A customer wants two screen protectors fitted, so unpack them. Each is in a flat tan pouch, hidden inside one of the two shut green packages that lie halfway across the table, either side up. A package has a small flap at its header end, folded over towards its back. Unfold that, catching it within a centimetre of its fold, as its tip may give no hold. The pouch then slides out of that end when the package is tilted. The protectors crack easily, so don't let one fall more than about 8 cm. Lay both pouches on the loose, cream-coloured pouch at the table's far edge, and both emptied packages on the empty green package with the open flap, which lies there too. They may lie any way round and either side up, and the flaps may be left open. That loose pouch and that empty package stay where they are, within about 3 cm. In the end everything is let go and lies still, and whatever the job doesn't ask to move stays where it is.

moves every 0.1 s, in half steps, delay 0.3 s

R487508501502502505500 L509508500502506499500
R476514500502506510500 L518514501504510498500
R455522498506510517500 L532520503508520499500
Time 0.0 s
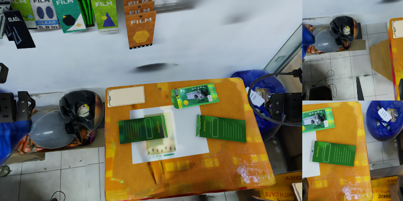C565 R588635314501589546600498501098 L409630312497586550600501504099

R439520497511514524500 L547520503512528497500
R427522494514518531492 L562526500514538496500
R421526494514520535492 L567532502515542495500
R429524493509520535500 L564528501513540494500
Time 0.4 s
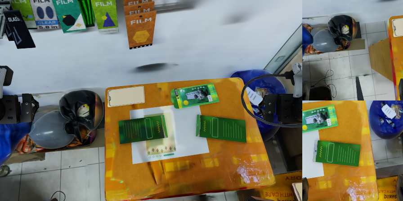C565 R584640315498589545600502499098 L410635312499586550600500502099

R428526491508522538500 L566528501513542494500
R425528495508522538500 L568528504515544493500
R429526493508520536500 L564528501513542494500
R430528492508522536492 L566528501513542494500
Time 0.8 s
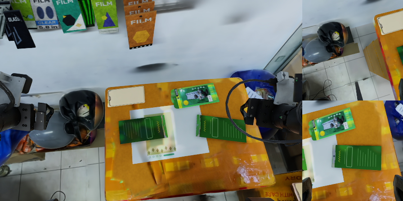C565 R572646315490586551598516493091 L418641313510583555599498485099

R429530495508524538492 L568528500515544495500
R438528493507522534500 L565526499515540495500
R440528494505524535500 L567526498515542493500
R439530497507526534500 L569528497515542493500
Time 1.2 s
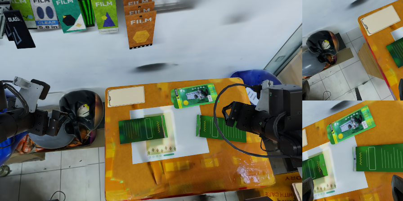C565 R560653315479580556593533487085 L426648314522580556594497467099

R444528497505526531500 L565526497513540494500
R446530496503528531492 L566528496513542494500
R445530501506528532492 L567526498516544493500
R452528500505528531500 L564526495515542493500
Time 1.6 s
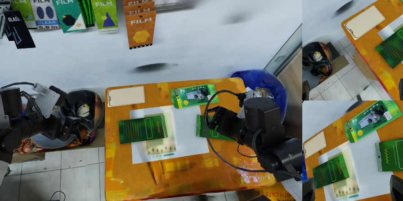C565 R547659315470573561585550483084 L434655315534576555587497451099

R453530499505528531495 L566528494513542494500
R449530503508530532495 L569532497515544493500
R453534504503528527500 L565534497512540492500
R453544504501528526500 L565536493510542493500
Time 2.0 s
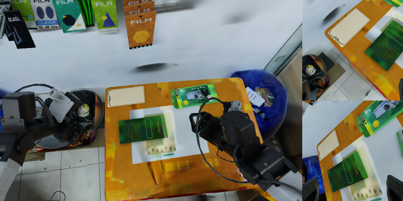C565 R535665314463565566574564478075 L442661316545572553577498436099

R451542507504528529500 L567534494512544492500
R456540505503526527500 L563532493511542495500
R458542504503528525492 L564534491510542493500
R452540504504530529492 L567534492515544493500
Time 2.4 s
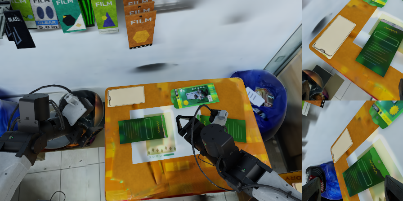C565 R524671314459556572560576475071 L450668317556567548564501424099

R456538505505528526500 L564532491512540492500
R459544506504528524500 L563536489510542493500
R455542507506528528500 L564534491512544492500
R457540506504526524500 L561532490512542492500
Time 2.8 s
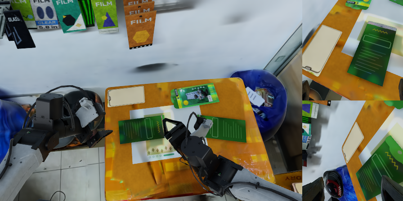C565 R512678314457546578544586473064 L459675318566563541550504413099

R483528506501520513500 L567538487514544492500
R500502509501516508500 L574540488516548491500
R500480511506512508500 L560532486510540493500
R497480508505508506500 L555534486510538493500
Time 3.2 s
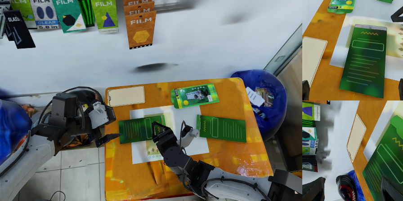C565 R503686314459539582530591471064 L467682319574560531534508406099

R494482507504506505500 L555524495516534491500
R494484507504504505500 L553528496513532490500
R493484508504502505500 L544516495509526491500
R494486505 L537512499507520492500
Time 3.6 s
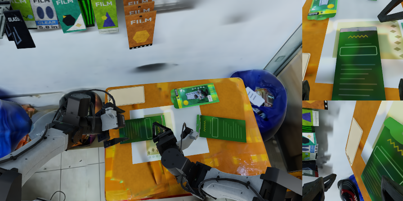C565 R504687314462539584527592470064 L475690319579558520517511402099

R495492502 L532506503510516493500
R496496502 L528504505508512494500
L524502504508510494500
L523502503506508495500
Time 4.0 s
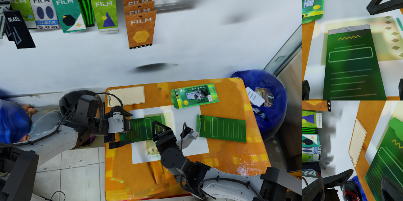C565 R504685315462537585525592471064 L479696318581557514509512401099

L522506499504508494500
L521508497502508495500
L519512494500508496500
L516508493500506496500
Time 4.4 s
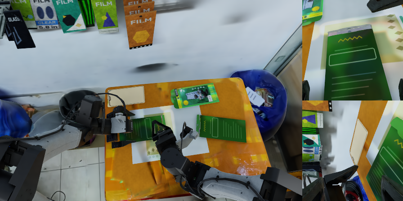C565 R504685315462536585524593471064 L481698319582555514506515401099

L515502493500506496500
L513500490498506496500
L513500490497506497500
L511500491498506496500
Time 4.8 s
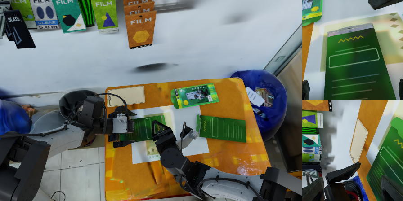C565 R503685315462536585524593471064 L483700320582555514506517402099

L511500491498506496500
L509498491
L508496494
L505496498
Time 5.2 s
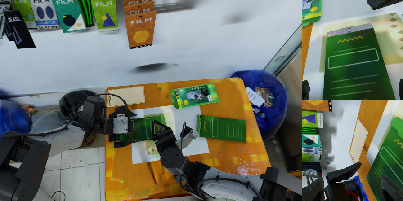C565 R503685315462536585525593471064 L483701319583555513505517402099

hold
hold
hold
L502512505
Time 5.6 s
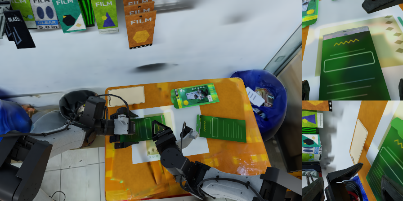C565 R503685315462536585525593472064 L484700318584554511503516401099

L504526509
L502524505
L501524502
L502518504
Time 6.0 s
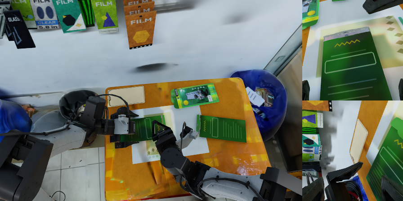C565 R503685315462536585525593472064 L484701319584553512503517401099

L500518500
L498518496
L498518496
L497516497
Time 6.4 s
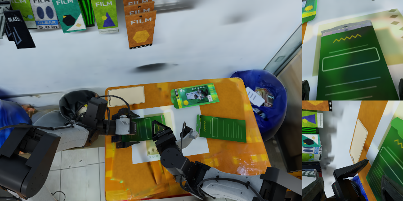C565 R503685315462536585525593472064 L485705320584553512503517402099

L496512495
L495508502
L493508508
L493506510
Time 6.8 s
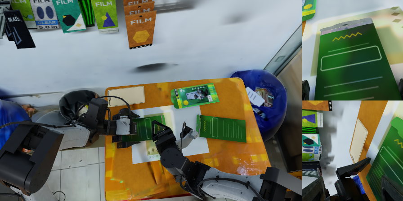C565 R503685315462536585525593472064 L485706320584552512503517402099

L493504514
L490502518
L490502518
L492502517
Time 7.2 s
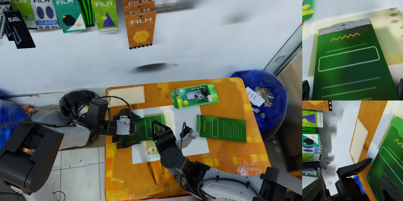C565 R503685315462536585525593472064 L485707320585552510502516401099

L492500517
L492500517
L493500514
L494500511
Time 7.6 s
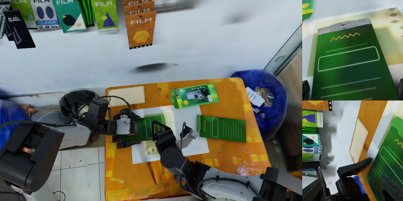C565 R503685315462536585525593472064 L485707320585552509502514401099

L495502509
L496502506
L497502503
hold
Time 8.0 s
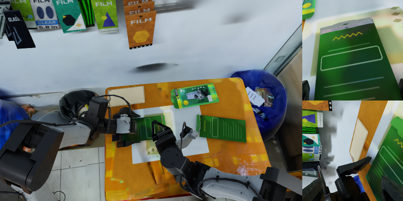C565 R503685315462536585525593472064 L485707321584553510502515401099

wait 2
L498506501492494501500
L499510503485490500500
L497512503478484499500
L499514503472482497500
L498514501472484497500
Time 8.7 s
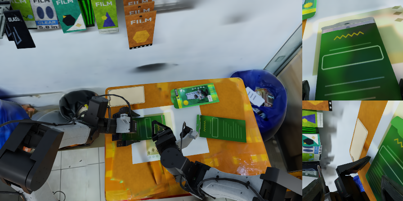C565 R503685315462536585525593472064 L485707321584553511503515401099

L500512500477486497500
L502510499484490499500
L501506497488494499500
L503504497493496499495
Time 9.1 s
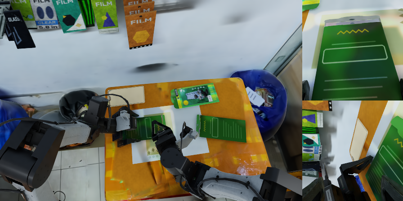C565 R503685315462536585525593472064 L484708322584553511510504401099

L503504497496498500495
L503504497496498500495
L501504497496498500495
L501504497496498500495
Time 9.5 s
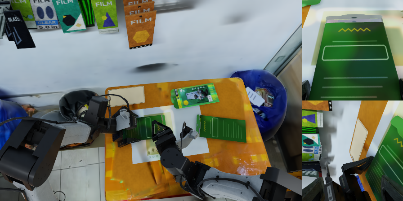C565 R503685315462536585525593472064 L484709322584554511513500401096

L500504496496498500495
L500504496497498499495
L498506496497500499495
L498498495498500495509
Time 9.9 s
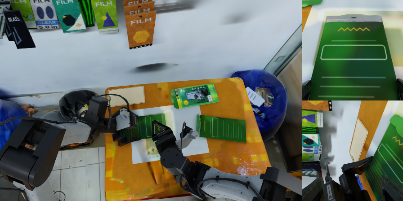C565 R503685315462536585525593472064 L484709323584553512514500401091

L499492492499500487500
L498470490497498484500
L492450488493498484500
L485440491486490484500
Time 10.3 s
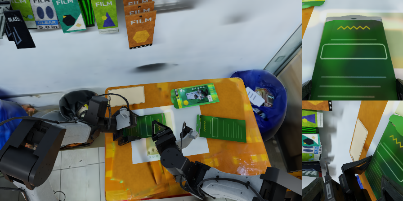C565 R503685315462536585525593472064 L485708323584552513515500401090

L479432498484480483500
L478430501481476482500
L477434504478474481500
L476436506478472481500
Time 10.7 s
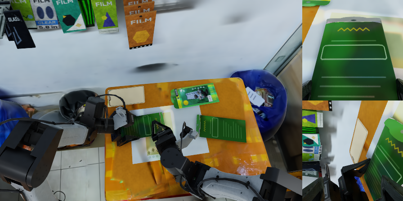C565 R503685315462536585525593472064 L482707323585550515521493402090

L476438506479470483500
R493506508 L475438507477470484500
R483510516 L473440508478470486500
R471516528 L482452504486480489500
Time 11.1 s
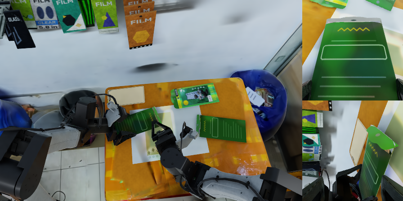C565 R503685315462536585525593472064 L478701323585548522536477409090

R467516535 L493464499496490491500
R474514534 L500472496501498493500
R484512532 L500472496506500493500
R487510530 L501470497508502494500
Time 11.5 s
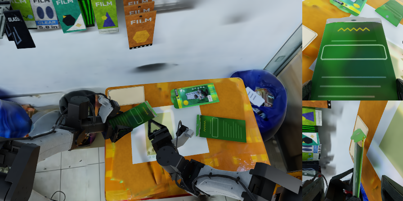C565 R499687317462536585525593472064 L474697325583548529548465420090

R491508528 L501470497509502496500
R493508523 L504472498509504496500
R494506520 L504482498507504497500
R496506520 L503492497
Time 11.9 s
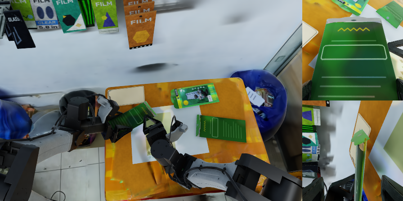C565 R496689322462536585524593471064 L473696324583547529549463421090

R496506520 L503496497
R497506521
R499504516
R500502511
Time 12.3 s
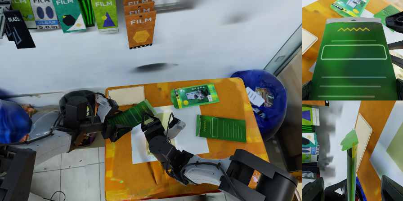C565 R494690325461536585525593471064 L474694324584546530548464420090

R502502505
R502500505
R503500507
R502502505
